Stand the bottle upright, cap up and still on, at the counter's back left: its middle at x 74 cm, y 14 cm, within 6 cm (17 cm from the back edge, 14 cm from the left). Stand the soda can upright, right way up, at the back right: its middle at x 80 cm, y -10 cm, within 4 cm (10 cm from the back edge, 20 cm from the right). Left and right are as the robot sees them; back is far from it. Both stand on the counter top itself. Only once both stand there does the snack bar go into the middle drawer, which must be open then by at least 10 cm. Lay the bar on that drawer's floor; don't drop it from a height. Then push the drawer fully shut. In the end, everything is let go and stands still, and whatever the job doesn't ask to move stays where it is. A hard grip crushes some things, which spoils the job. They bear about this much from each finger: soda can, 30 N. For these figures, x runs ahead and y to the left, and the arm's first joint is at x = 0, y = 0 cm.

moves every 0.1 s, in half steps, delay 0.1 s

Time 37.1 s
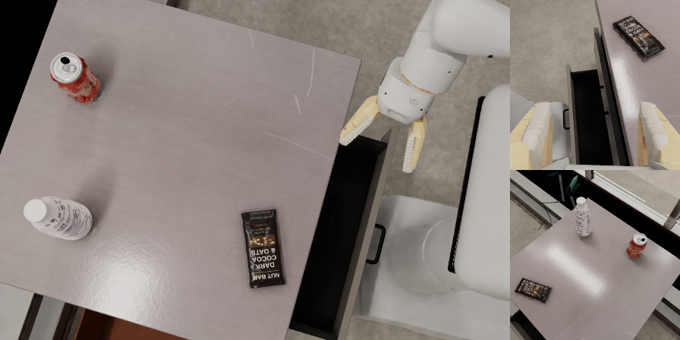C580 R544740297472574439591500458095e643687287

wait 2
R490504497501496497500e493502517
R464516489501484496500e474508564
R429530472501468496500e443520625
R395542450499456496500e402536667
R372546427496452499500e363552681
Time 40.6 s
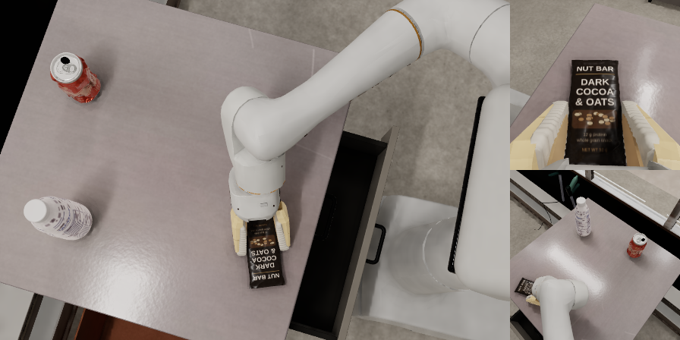C580 R499765260508573432599501512057e585711337

R501466502
R499454498
R499456496
R499462496
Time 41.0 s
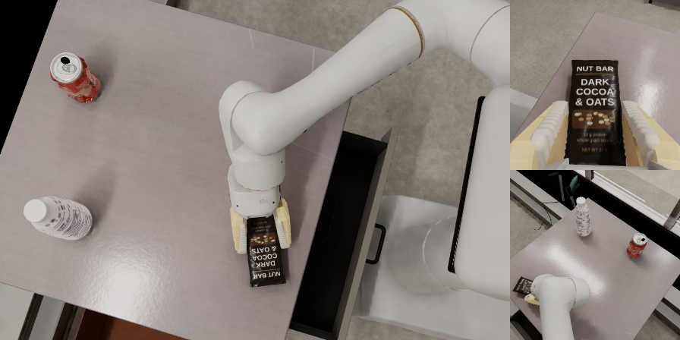C580 R499758261509573432599500512057e585710336

R501476497
R501488497
R501494497
R501494497
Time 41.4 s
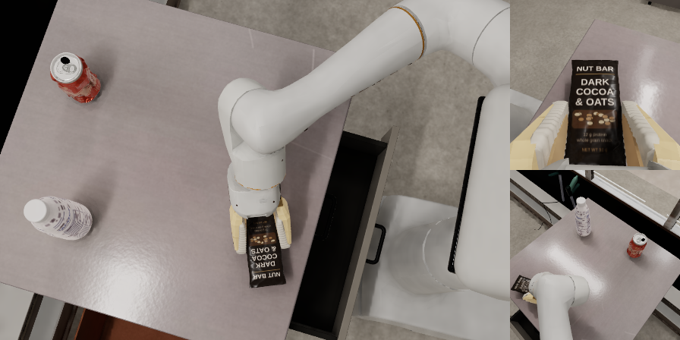C580 R499756260508573432599500512057e585709336

R501494497
R500496500
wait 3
R522498515501502502490
R544498529501506502490
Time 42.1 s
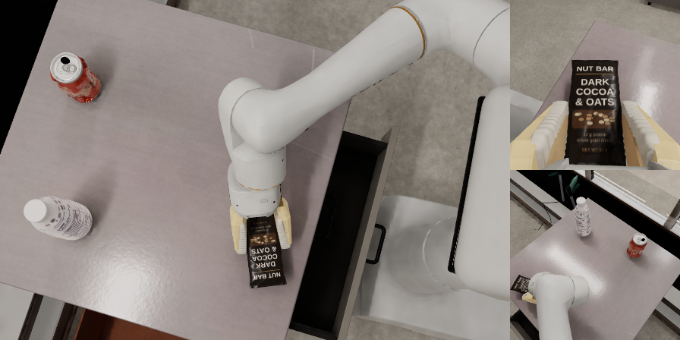C580 R500755261508573432599500512057e589708335

R555498542501508502490
R557500546501508504490
R559500545501510504490
R559500545501510502490
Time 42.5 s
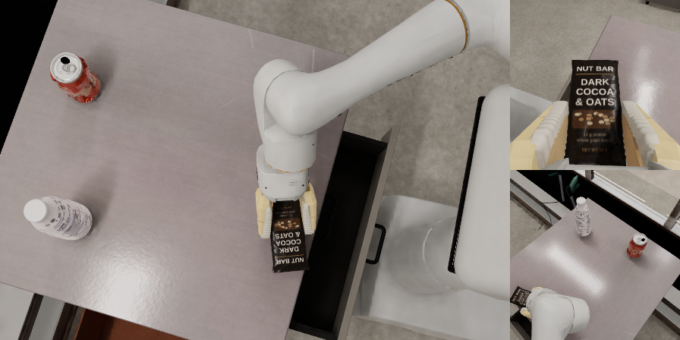C580 R510755267505573432600502509057e602705332

R559500547501510502490
R559500547503510501490
R559500547503510501490
R560500544501508502490
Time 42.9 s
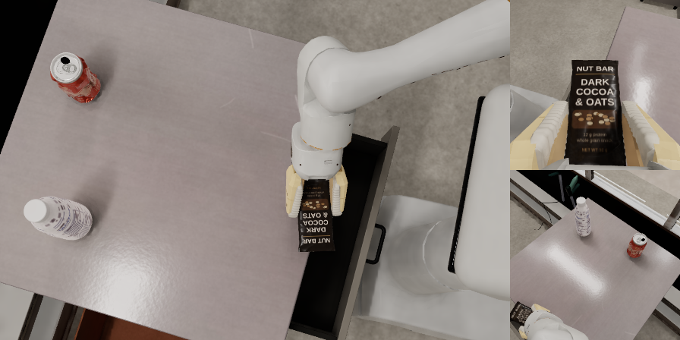C580 R522755276500573432600503503057e619702325

R560500544501510502490
R560500544501510502490
R560502544501510502490
R559504545503510501490
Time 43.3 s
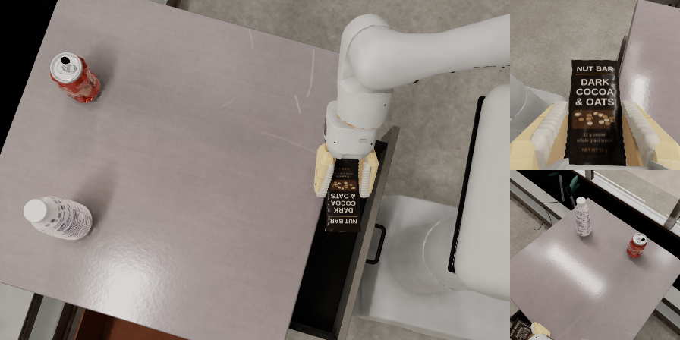C580 R536754285495573432600506498057e635699314

R559508545503510501490
R557514541501510502490
R555528540501512502490e540490445
R550538539501512502490e534492452
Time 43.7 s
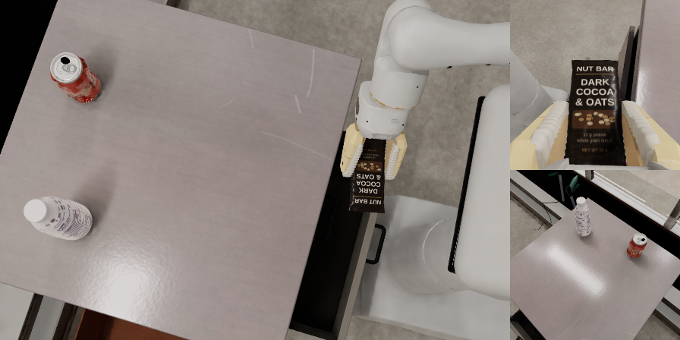C580 R547757293489573433599508493057e644698304

R538550535501512502490
R530558530501510502490
R521566524499508503490
R514570521499508503490
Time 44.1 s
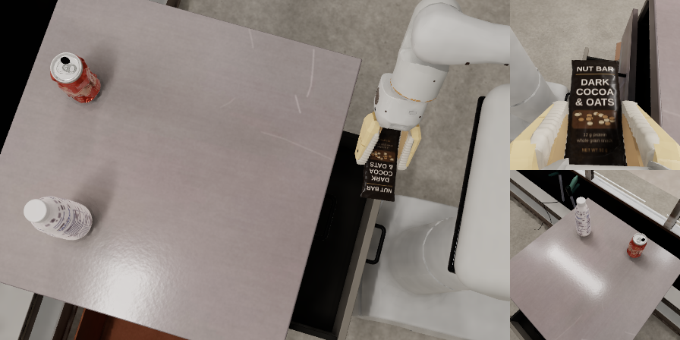C580 R552768299483573434599510486057e649698301

R510572516498508501490
R509572514498508501490
R509572514499506503490
R509574514499506503490
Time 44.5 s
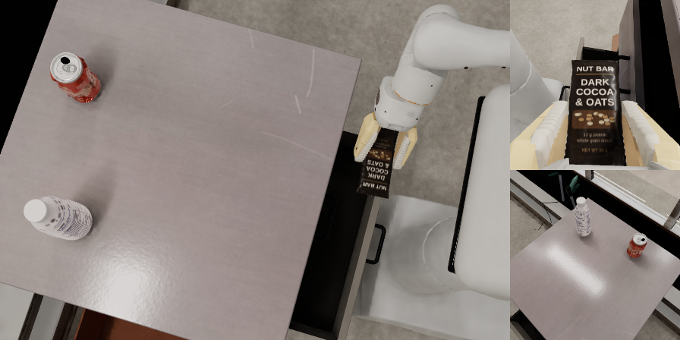C580 R554782302479573435598511481057e651701305

R507574514498508501490
R508572512498508501490
R507572508499506503490
R507572508499504503490
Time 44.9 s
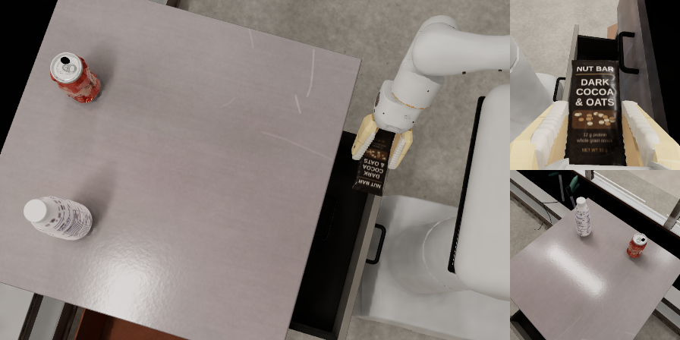C580 R555796305474573437596513476057e653706312

R503574503498504501490
R499574498
R499574490499502498490
R495572485
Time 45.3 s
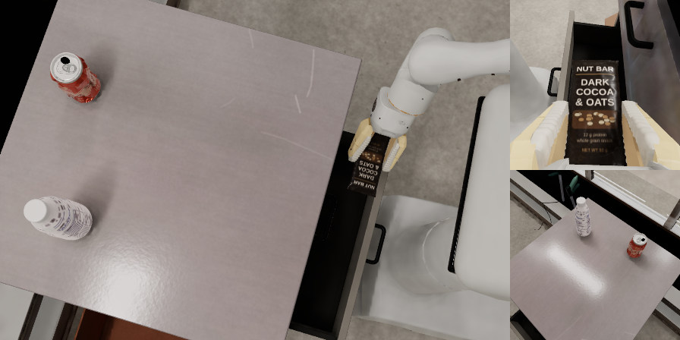C580 R554811306472573438595513473057e653711320

R493570479497500497490
R491570476
R489568470497500497490
R489568468496500495490
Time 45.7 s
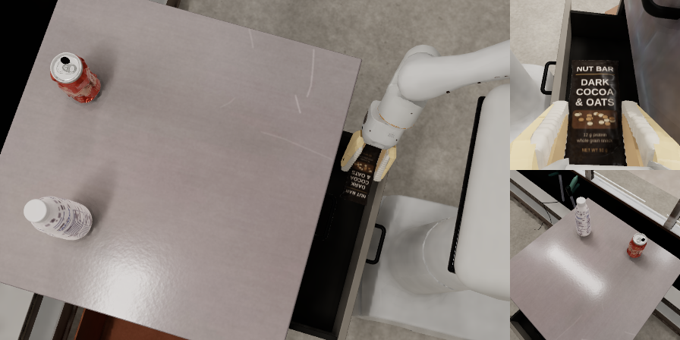C580 R552823302472573437595512471057e649716329

R488566466
R488566466499496496490
R490566465498496494490
R488568466497496497490
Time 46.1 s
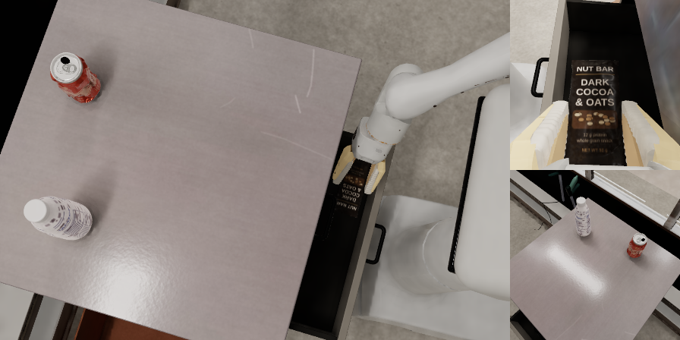C580 R549838297474573437595508471057e639723341

R490568465497496497490
R492568467496498495490
R492568467
R495570468499496496490
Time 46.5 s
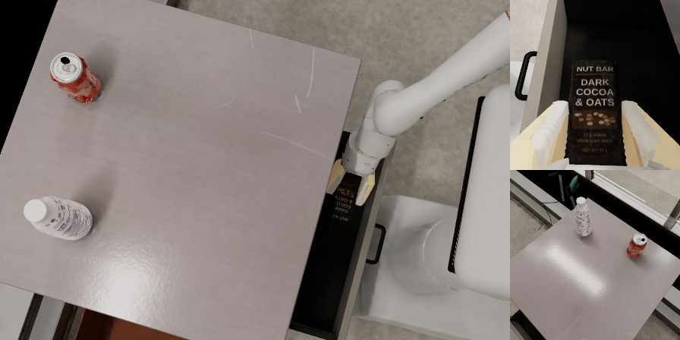C580 R547850292475573436595506470057e628729350

R497570467498496494490
R495568468496496495490
R497568469497496497490
R500570470497498497490
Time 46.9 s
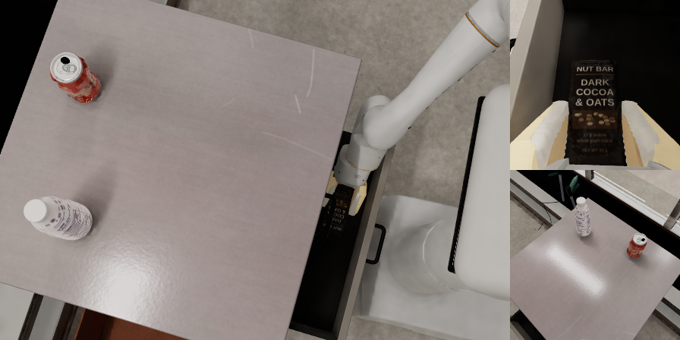C580 R545865287477573436595504470057e609737359

R502570470498496494490
R502568470498496494490
R501556474497496497490
R505546479
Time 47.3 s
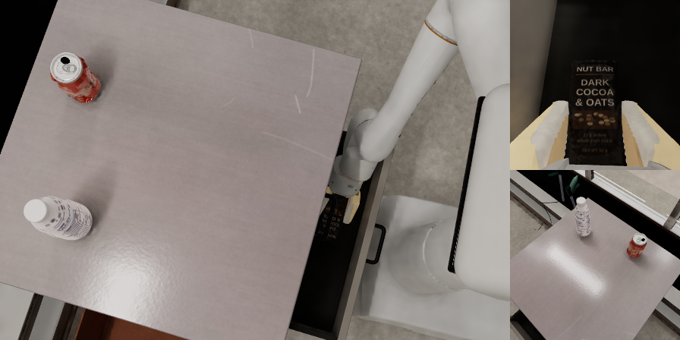C580 R544878283479573435596501471057e591744363

R504534488
R507526491
R507512495499498498516
R505502496499498498516e491500499
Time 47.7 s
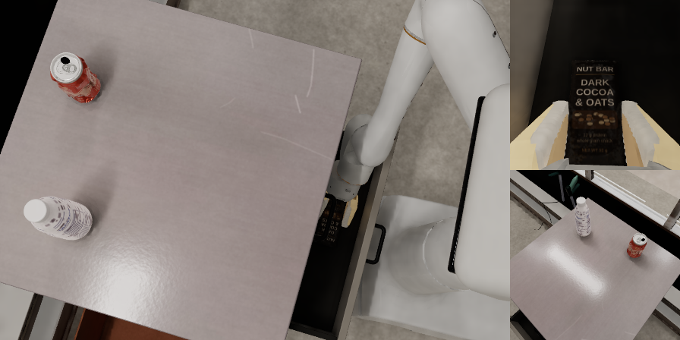C580 R544883283480573435596500471059e583747364

R504486501500498500510e535496502
R505472507
R503444520
R504424528
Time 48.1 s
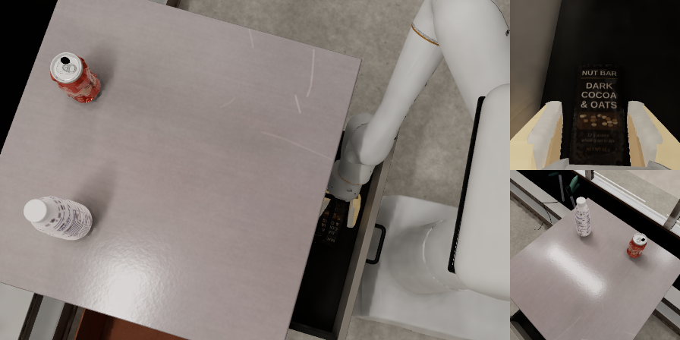C580 R546877283483573434597499474071e594744363

R503408539501506502500
R506398540
R514406540501504504493
R521420535503504503493
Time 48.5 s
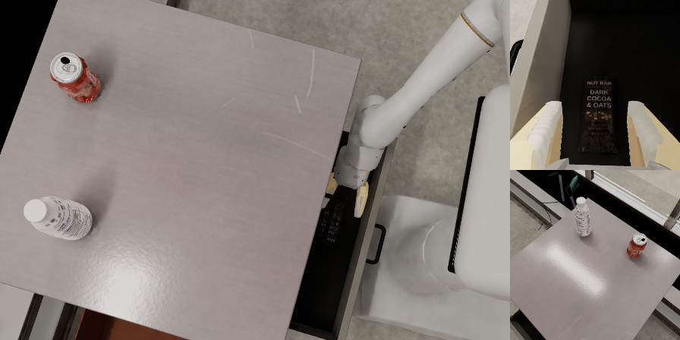C580 R548858289482572433596499473068e616735357

R523442528503504501486
R520458520503502501487
R512478510501502502492
R504492505
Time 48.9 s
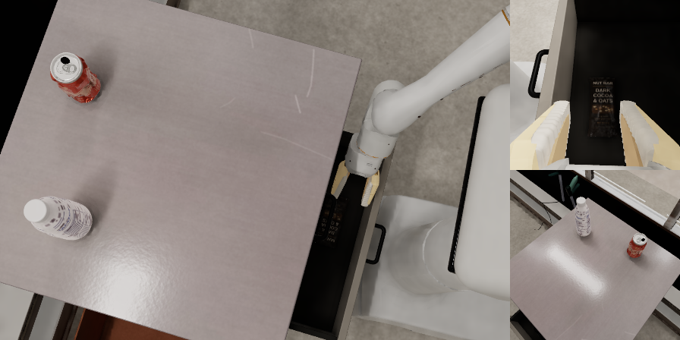C580 R551849293481573434596500472052e629728350

hold
hold
hold
R525502510503500503493
R548502521508500504493
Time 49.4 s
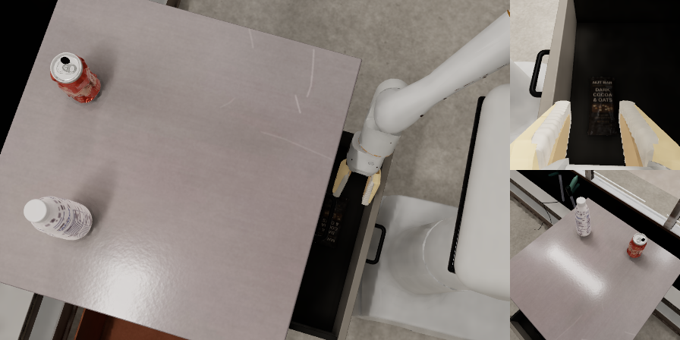C580 R553849293480573435596502472049e633727348

R564502526510502503488
R565502528510502505491
R568504529509502507488
R568502529509502507492
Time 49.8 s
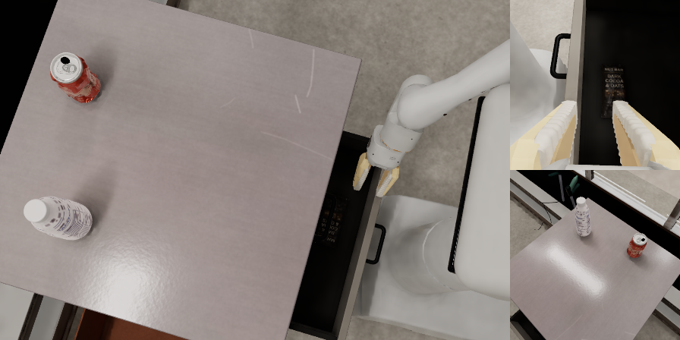C580 R565849299477576440596508473034e645724340

R570502528510504505488
R570502528510504505491
R570506528510504505488
R570510528508504506492
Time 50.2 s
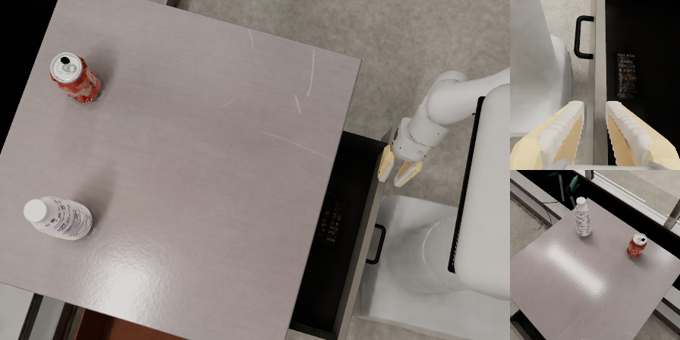C580 R576849304473579445595514473020e657722331

R556530520505504502491
R540550516505504502495
R513560506
R496564499
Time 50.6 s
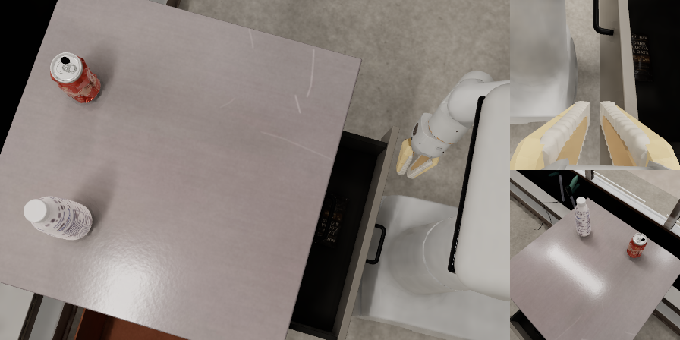C580 R586856308470581450594518472009e664724327

R475542501499498504500
R465520502501498508500e491532535
R455508510501500510500
R441502513503500514500
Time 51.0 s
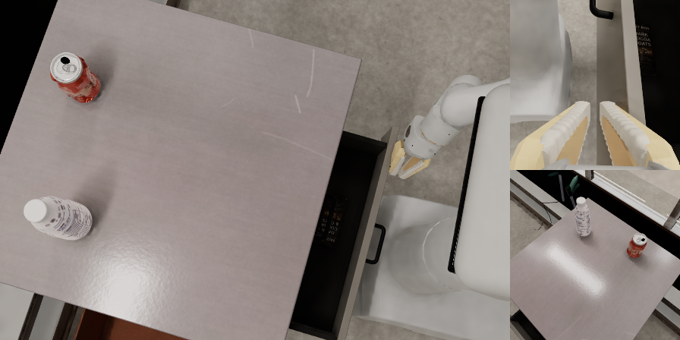C580 R581864309467580450594521472009e661731336

R426498520504500518500
R423498521504500516500
R425498521504500516500
R423498521504498516500
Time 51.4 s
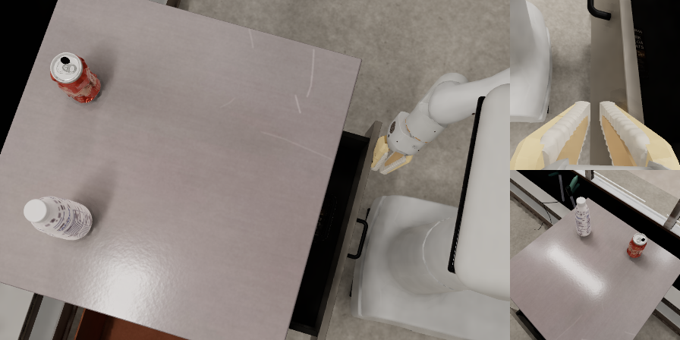C580 R568864313459578452591532473009e658736342

R423498521505500515500
R422498519506500517500
R424498519504498516500
R426500518503500514500
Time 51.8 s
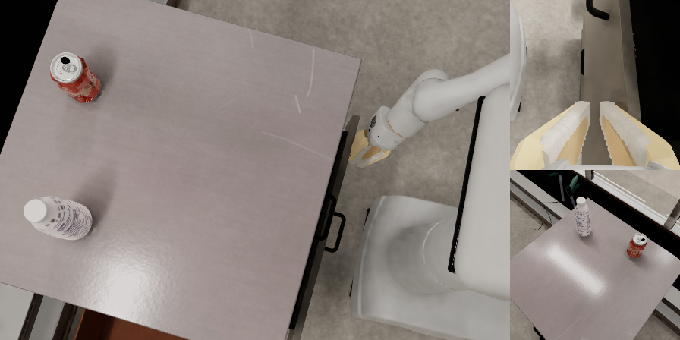C580 R554864318451575455587541474008e652740348

R434498517501500510500
R443498514
R460500508
R470502506
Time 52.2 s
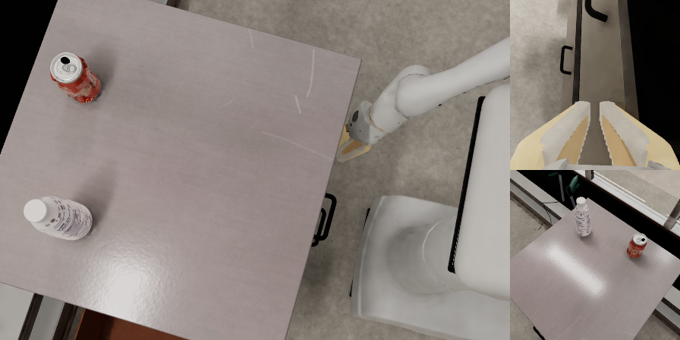C580 R543863321448573455586545475008e646743353

R479502506
R480500505
R486500503
R489498504
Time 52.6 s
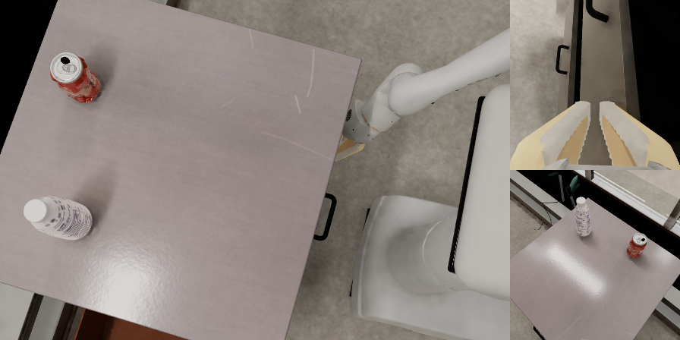C580 R541864321449573455586544475008e644743354

R504488505
R518478504
R539466507501502502525
R554458508502502499525
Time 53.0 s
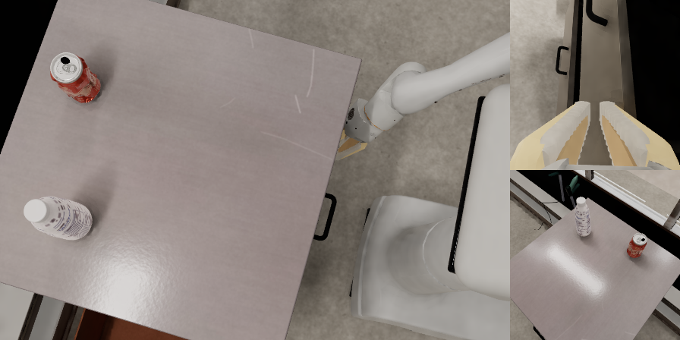C580 R543861321448573455586546475014e647742351

R555456510502502499536
R548458510500502500524
R538466510500502500527
R527472511502502499516
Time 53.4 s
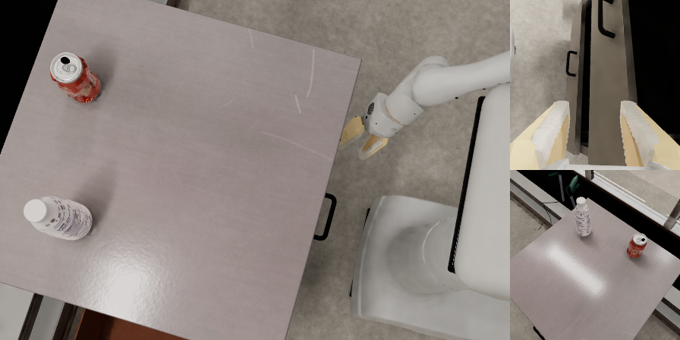C580 R554852322449573454586545475063e660738341

R515484507502502499508
R506494504
hold
hold
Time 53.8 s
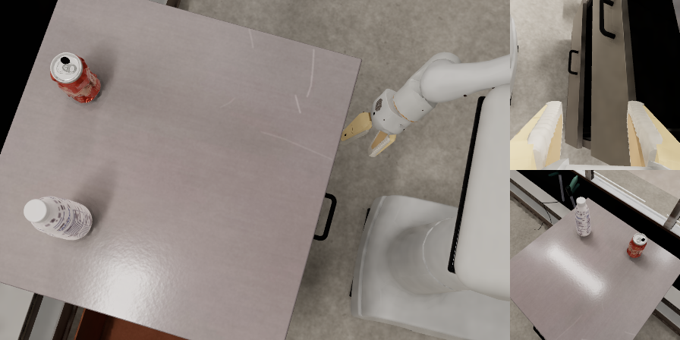C580 R556850323448573455586545475070e663736337

hold
hold
hold
hold
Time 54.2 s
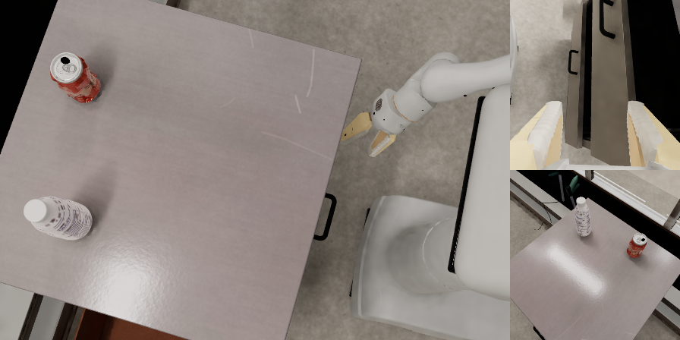C580 R556849323448573456586545475070e663736337

hold
hold
hold
hold
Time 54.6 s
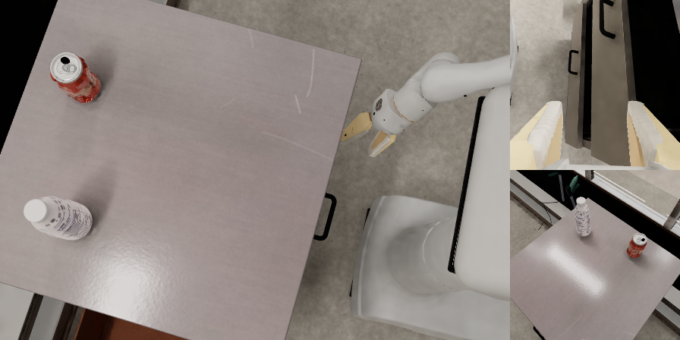C580 R556849323448573456586545475070e663736337

hold
hold
hold
hold
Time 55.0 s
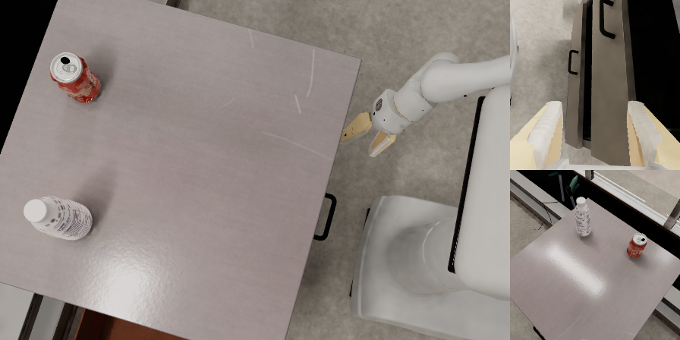C580 R556849323448573456586545475070e663736337

done
